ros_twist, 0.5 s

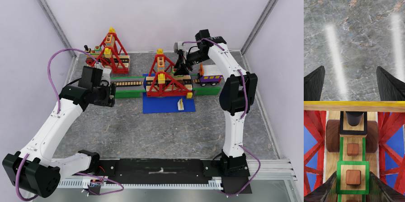R 448 -88 170, -2 87 -49, 100 2 -1, 31. L 269 234 181, 56 -11 -82, -18 -98 0, 54. Camera -110 4 850, 49 3 -87, 1 -100 -3

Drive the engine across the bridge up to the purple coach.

right_twist: {linear: {x: 0.001, y: -0.026, z: 0.001}, angular: {x: 0.00, y: 0.00, z: 0.00}}
right_gripper: {position: 0.017}
left_twist: {linear: {x: 0.000, y: 0.000, z: 0.000}, angular: {x: 0.00, y: 0.00, z: 0.00}}
left_gripper: {position: 0.055}
